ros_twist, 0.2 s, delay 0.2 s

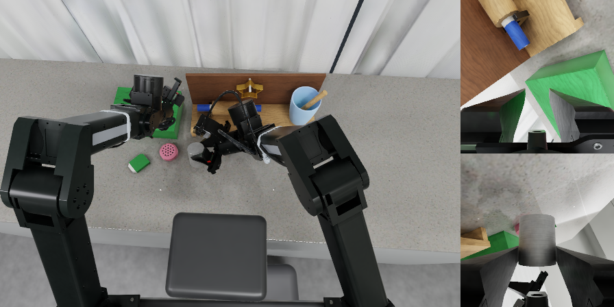R 393 90 74, 2 83 -55, -91 24 33, 46. L 521 160 104, 61 -14 -78, -61 54 -58, 32. Camera 90 -10 814, 37 2 -93, 0 -100 -2

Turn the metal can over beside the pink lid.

right_twist: {linear: {x: 0.000, y: -0.084, z: 0.066}, angular: {x: -0.17, y: 1.74, z: -0.95}}
right_gripper: {position: 0.032}
left_twist: {linear: {x: 0.000, y: 0.000, z: 0.000}, angular: {x: 0.00, y: 0.00, z: 0.00}}
left_gripper: {position: 0.032}
